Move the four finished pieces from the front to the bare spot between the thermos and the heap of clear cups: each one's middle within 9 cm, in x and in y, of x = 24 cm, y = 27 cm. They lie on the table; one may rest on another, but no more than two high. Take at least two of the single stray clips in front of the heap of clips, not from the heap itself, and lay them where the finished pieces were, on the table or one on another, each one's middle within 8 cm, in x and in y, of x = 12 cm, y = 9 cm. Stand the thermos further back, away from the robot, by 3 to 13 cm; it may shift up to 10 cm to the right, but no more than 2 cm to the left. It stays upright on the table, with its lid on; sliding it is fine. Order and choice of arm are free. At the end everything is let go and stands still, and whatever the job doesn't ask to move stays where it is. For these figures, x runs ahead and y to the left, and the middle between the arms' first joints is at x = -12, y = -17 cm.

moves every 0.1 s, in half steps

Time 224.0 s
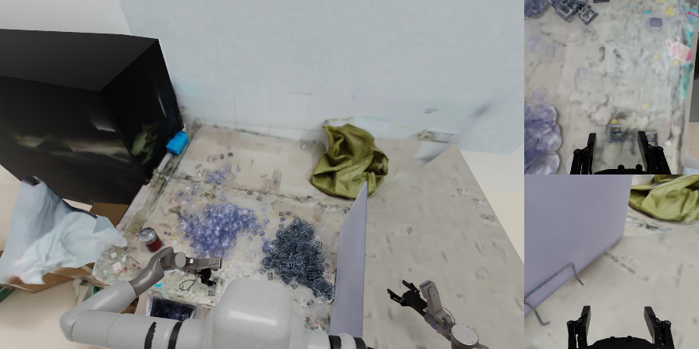C552 R640773322466556576590497542070e604729215 L450808339550587501501500400054e371716279

L499494502
hold
hold
hold
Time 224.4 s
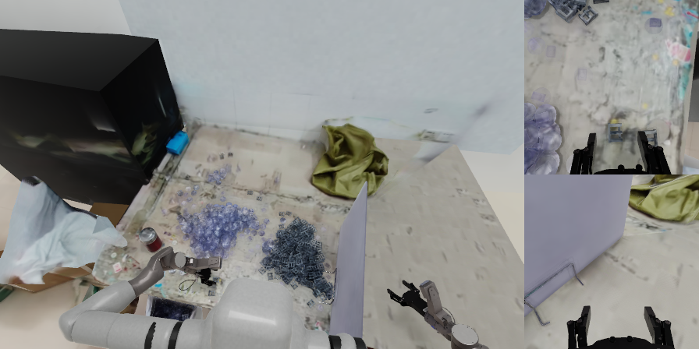C552 R640773322466556576590497542070e604729215 L450807339550587501501500400054e371715279

hold
hold
hold
hold
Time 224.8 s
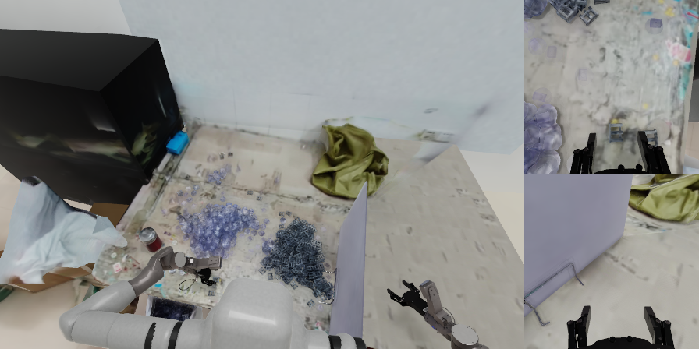C552 R640773322466556576590497542070e604729215 L450807339550587501501500400054e371715279

hold
hold
hold
hold
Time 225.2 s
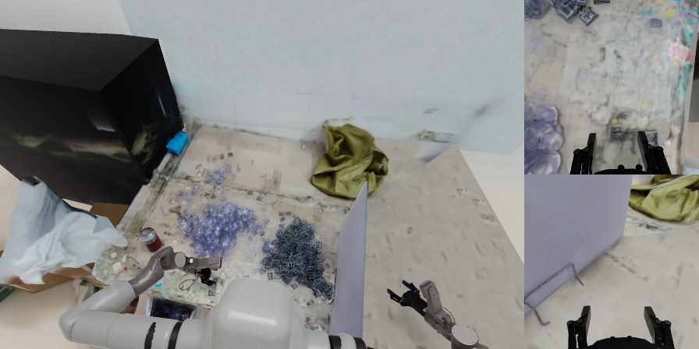C552 R640773322466556576590497542070e604729215 L450807339550587501501500400054e371715279

done
